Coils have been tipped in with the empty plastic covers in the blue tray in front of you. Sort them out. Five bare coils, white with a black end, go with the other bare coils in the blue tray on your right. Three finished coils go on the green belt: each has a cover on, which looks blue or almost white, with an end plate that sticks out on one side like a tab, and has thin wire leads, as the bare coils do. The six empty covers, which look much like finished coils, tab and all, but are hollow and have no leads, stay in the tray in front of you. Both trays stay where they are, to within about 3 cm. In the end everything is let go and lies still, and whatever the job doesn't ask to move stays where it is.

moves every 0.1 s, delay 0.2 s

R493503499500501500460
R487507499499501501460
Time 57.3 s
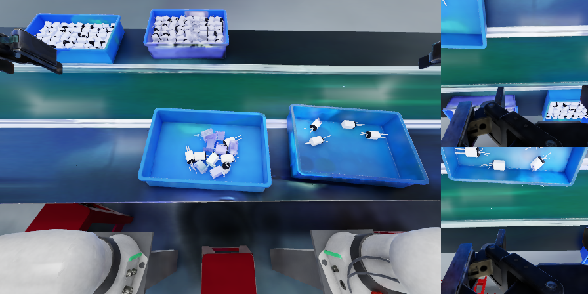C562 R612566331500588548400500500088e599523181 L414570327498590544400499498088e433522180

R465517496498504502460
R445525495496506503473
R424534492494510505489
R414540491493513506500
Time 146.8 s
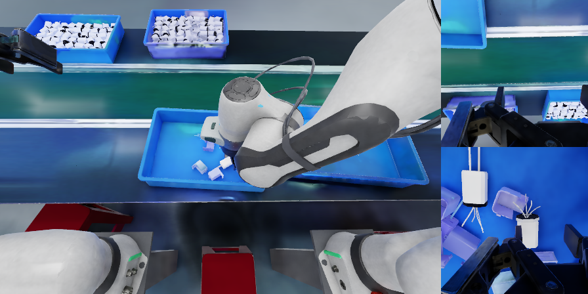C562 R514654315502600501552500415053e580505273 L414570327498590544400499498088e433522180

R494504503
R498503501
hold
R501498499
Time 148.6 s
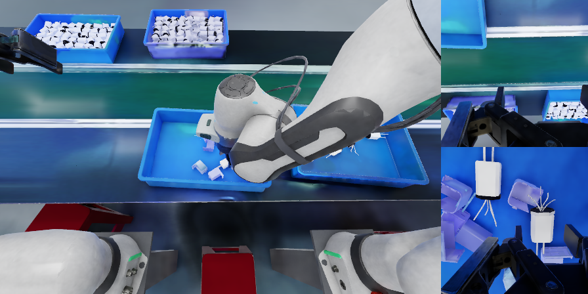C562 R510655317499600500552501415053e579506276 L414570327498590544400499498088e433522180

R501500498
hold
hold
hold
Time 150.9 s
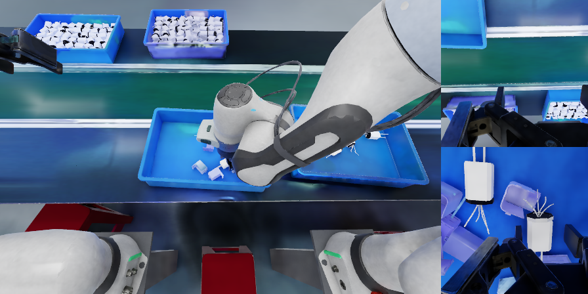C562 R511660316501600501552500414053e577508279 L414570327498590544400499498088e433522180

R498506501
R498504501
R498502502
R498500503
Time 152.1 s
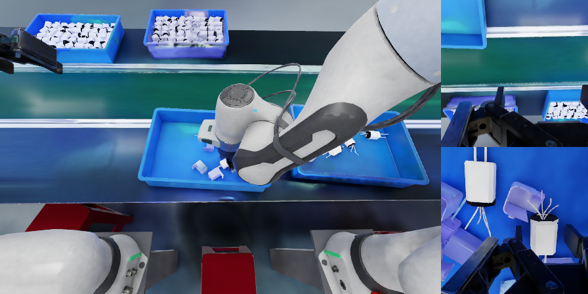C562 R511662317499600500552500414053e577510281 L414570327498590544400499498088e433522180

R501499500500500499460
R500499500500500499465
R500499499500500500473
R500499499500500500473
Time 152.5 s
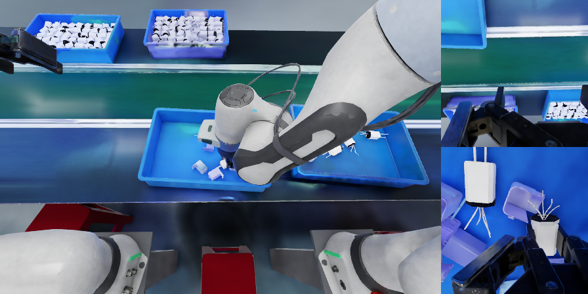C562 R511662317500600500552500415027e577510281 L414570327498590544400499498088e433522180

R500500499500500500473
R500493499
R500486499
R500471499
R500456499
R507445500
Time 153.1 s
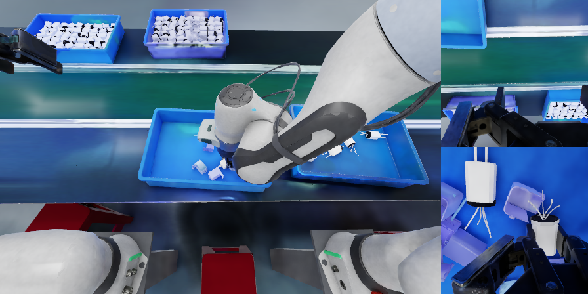C562 R511662317500600499552499415027e577509280 L414570327498590544400499498088e433522180

R515439501
R530442501503502499490
R543448499503503499490
R562458498503505498490
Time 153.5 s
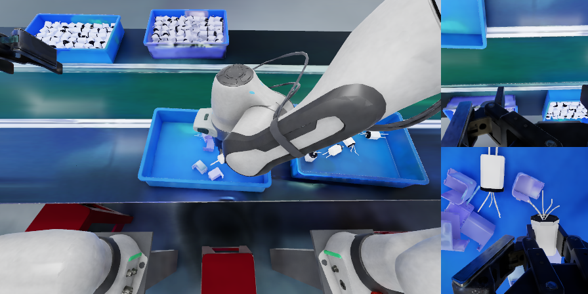C562 R509649318499600497553498415027e580505272 L414570327498590544400499498088e433522180

R577465498504506498490
R593472498504508498490
R604477499505509498490
R612483500505511499490
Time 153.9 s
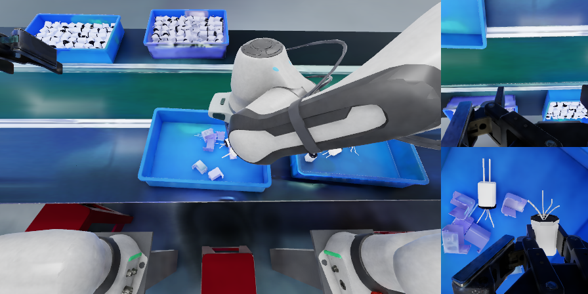C562 R521638319499600496550497413027e585499255 L414570327498590544400499498088e433522180

R614487499504512499490
R614490498504513500490
R612492497503513500490
R609493497503513501490
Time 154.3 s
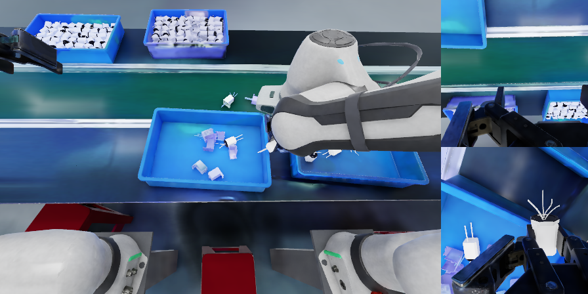C562 R551635320500600497542497409027e590497239 L414570327498590544400499498088e433522180

R607494496503513501490
R608495496503513500490
R608495496503513499490
R604499496502512499490
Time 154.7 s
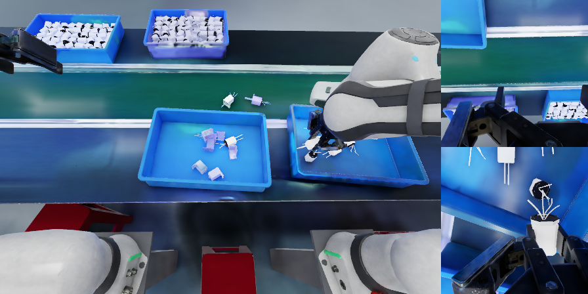C562 R582634322499600498531498405027e593497230 L414570327498590544400499498088e433522180

R599503496502511499490
R588510497502509499490
R579518500502508500490
R566528502501507500490
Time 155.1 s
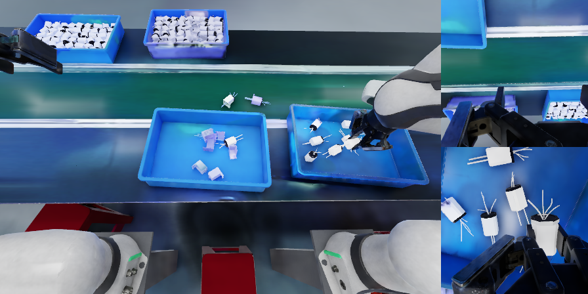C562 R614634321500600499519499402027e595497231 L414570327498590544400499498088e433522180

R558536505500506500490
R547545506500505500490
R539550506499504500490
R527554504
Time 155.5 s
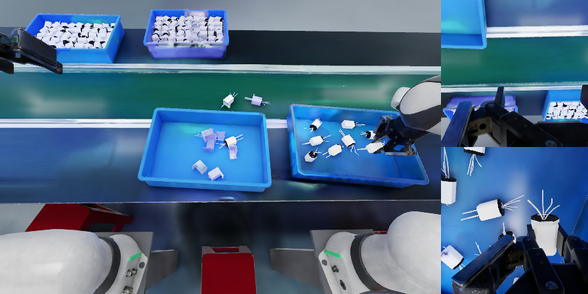C562 R633640321500600501512501401027e599496240 L414570327498590544400499498088e433522180

R519554503
R512544503
R508534503
R506519503
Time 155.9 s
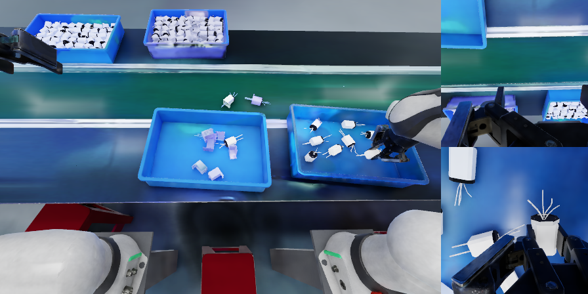C562 R640654321500600499511499401027e607498258 L414570327498590544400499498088e433522180

R505508503502502500490
R503501503503502500490
R503498502503502500490
R502497501503502500490
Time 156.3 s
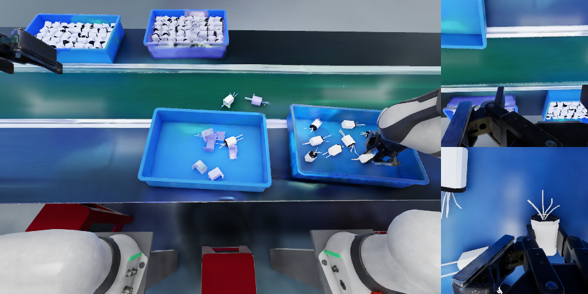C562 R641661322500600497511497401027e611501268 L414570327498590544400499498088e433522180

R502498501503502500490
R501498500
R500498499
R499499497
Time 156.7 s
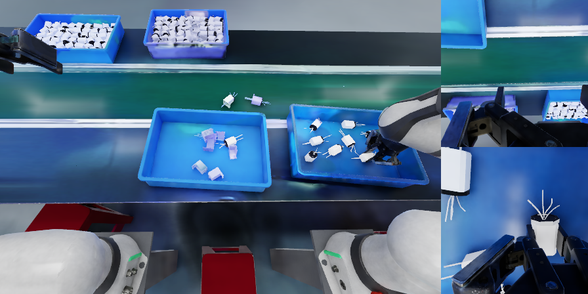C562 R642661322500600499510499400027e611501268 L414570327498590544400499498088e433522180

R498499496
R498499496
R498499497
R498498499
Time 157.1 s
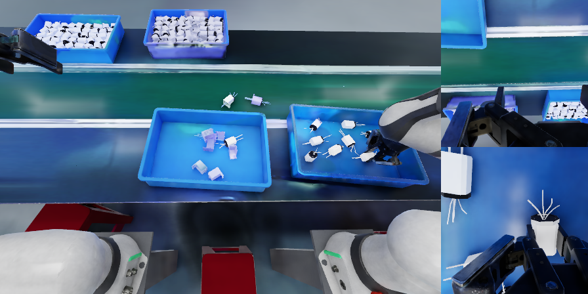C562 R642661322500600500509500400027e611501268 L414570327498590544400499498088e433522180

R499498500
R499497500
R499497500
R500497500
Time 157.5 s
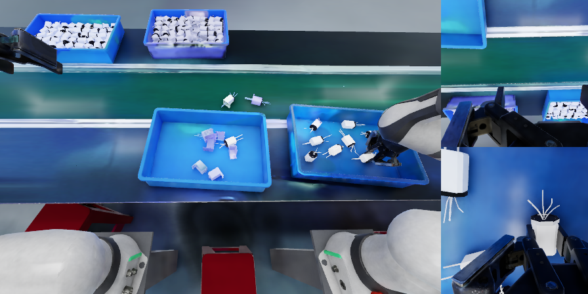C562 R642661322500600500509500400027e611501268 L414570327498590544400499498088e433522180

R500498500
hold
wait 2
R500500499499500500515
R500500500499500500515
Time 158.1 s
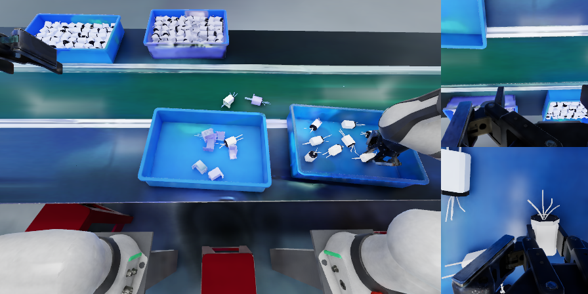C562 R642661322500600501509500400027e611501267 L414570327498590544400499498088e433522180

R500500500499500500515
R500500500499500500509
hold
hold
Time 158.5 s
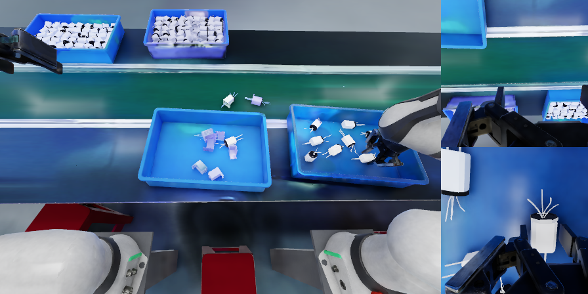C562 R642661322500600501509501400042e611501267 L414570327498590544400499498088e433522180

R500492500
R500484501
R499469502
R497457502
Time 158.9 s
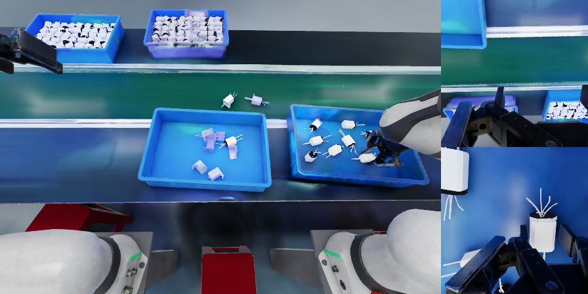C562 R641660322500600500510500400042e610500265 L414570327498590544400499498088e433522180

R488451503501500499500
R478449504
R462456504501499499500
R447464505501498499500
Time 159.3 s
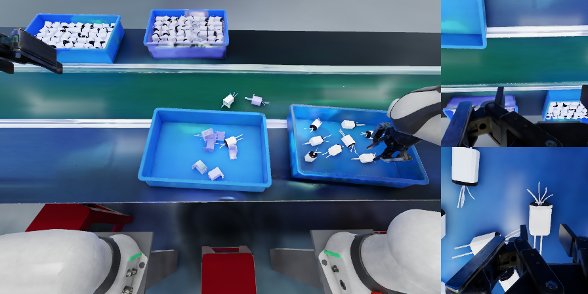C562 R640650322499600499510499401042e606498255 L414570327498590544400499498088e433522180

R432474506501496499500
R422481507501495499500
R412488509501495500500
R405492510501494501500
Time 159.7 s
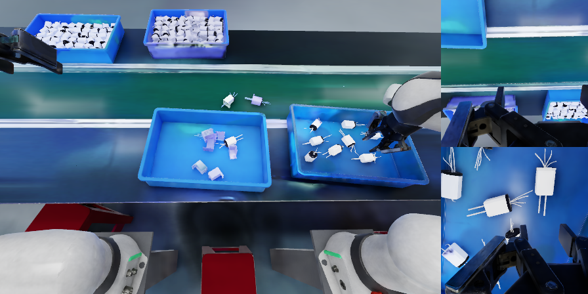C562 R626639324500600499514499401042e599496241 L414570327498590544400499498088e433522180

R401496511501494501500
R400498512501493501500
R400500513500493501500
R399500517500493502500
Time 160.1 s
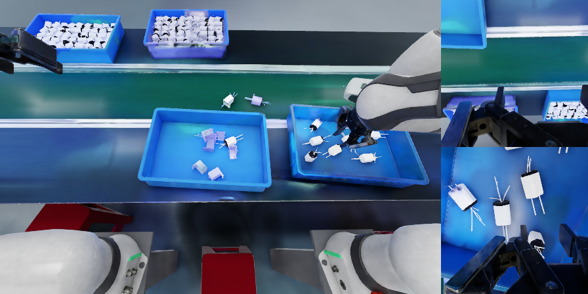C562 R599636327501600500522500402042e596496236 L414570327498590544400499498088e433522180

R397501520499493503500
R394505521498494503500
R391509521497494503500
R389512521496494503500
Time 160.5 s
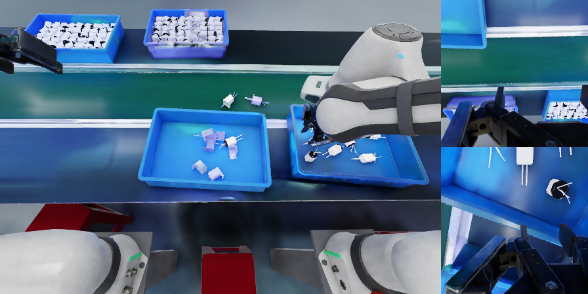C562 R572633329503600503531502405042e593497237 L414570327498590544400499498088e433522180

R392516521495494503500
R396519522495495502500
R407527522495496502500
R417534521495497502500
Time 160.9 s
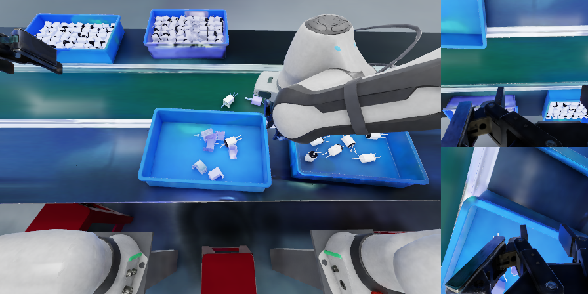C562 R544633332502600504539503408042e589497248 L414570327498590544400499498088e433522180

R435544519495498502500
R449551517496499502500
R464549515496500502500
R474544513497501503500
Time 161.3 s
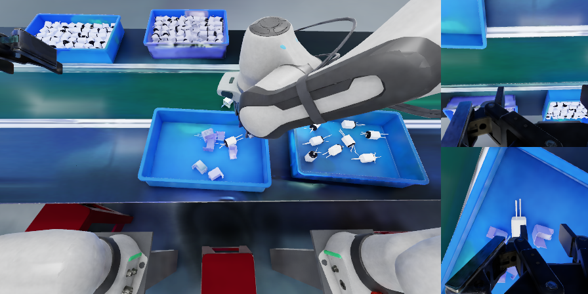C562 R524638336502600502543501410042e585501265 L414570327498590544400499498088e433522180

R481537512498501503500
R485531511
R486523508
R485518506
